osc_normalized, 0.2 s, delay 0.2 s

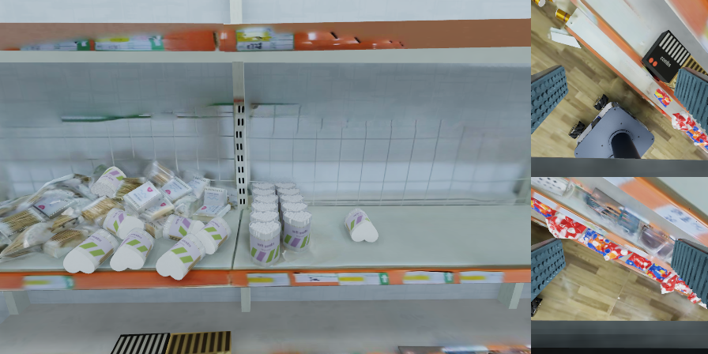R 398 -472 61, 39 -7 -92, 44 -86 25, 84. L 357 496 42, 31 1 -95, 64 -74 20, 84. Base. Camera 93 0 318, 95 -1 -30, -1 -100 0

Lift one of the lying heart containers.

[0.198, 0.176, 0.037, 0.033, -0.133, -0.160, -1.00, 0.000, 0.000, 0.000, 0.000, 0.000, 0.000, -1.00, 0.000, 0.000, 0.000]
